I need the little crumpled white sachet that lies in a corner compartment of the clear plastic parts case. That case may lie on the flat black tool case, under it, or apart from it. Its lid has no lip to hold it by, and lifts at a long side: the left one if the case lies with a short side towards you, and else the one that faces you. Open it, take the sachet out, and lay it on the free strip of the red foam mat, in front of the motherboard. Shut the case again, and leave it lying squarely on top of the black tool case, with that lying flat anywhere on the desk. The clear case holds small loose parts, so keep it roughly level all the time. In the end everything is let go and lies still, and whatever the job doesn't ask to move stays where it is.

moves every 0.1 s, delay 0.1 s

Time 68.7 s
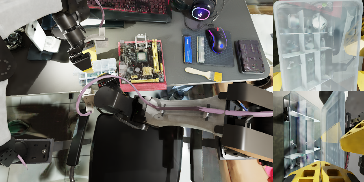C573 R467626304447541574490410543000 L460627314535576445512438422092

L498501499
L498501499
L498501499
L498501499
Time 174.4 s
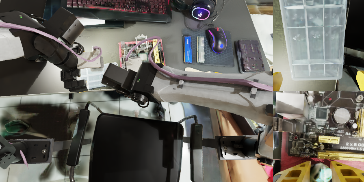C573 R499635298494592539598498518024 L454625305517598502516499401094

hold
R501502499
R501502499
R501502499
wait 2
R501504498499503500500 L492487497
R501507497499507500500 L485475495
R501507497499507500500 L486474495
R500509498500506500500 L480465495
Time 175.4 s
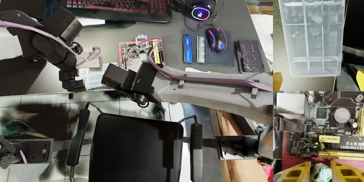C573 R499635298494592539599499516024 L451622304516599501517498402094

R500510500500504499500 L476462493
R501510501500504499500 L479468493
R501510502500503499514 L473470490
R501510502500503499500 L469473488500503499500
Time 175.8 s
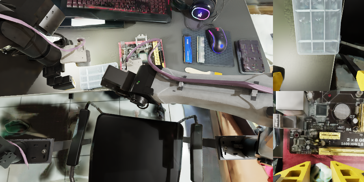C573 R499635297494592539599500515028 L445613304517599503518500402094

R501510502500503499496 L467475488
R501510502500503498505 L465474487500503498500
R502511502500503498510 L465475485499504498500
R502510502500502498509 L465476485499504498500
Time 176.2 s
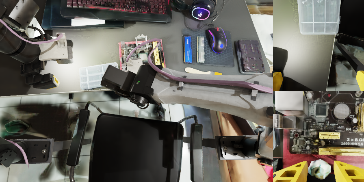C573 R499635297494592539599500514041 L433606302516599503519500402094

R502509502 L464475485500504498500
R501505502 L466475485500504498500
R501502502 L469475486500504498500
L479481487500505498500
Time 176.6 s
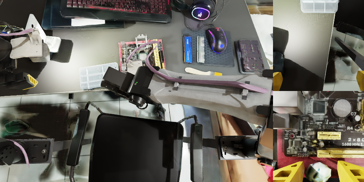C573 R500638297497592539599498513041 L421600300516599503520500402094

L484484488500505497500
L486487488500505497500
L486486489500504497500
L488486491501503497500
